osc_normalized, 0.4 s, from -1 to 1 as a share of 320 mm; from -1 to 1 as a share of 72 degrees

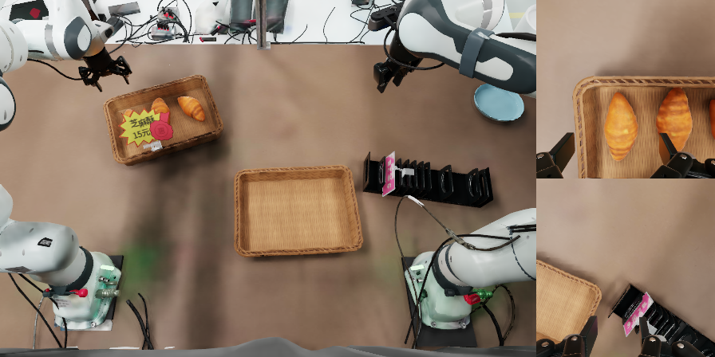R 431 -339 380, 0 0 -100, 46 -89 0, 45. L 608 514 172, 0 0 -100, 35 -93 0, 88. Camera -180 -18 1075, 43 0 -90, 0 -100 0

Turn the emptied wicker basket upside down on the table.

[0.000, 0.000, 0.000, 0.000, 0.000, 0.000, -0.03, -0.036, -0.147, 0.061, 0.025, -0.003, -0.172, -0.99]
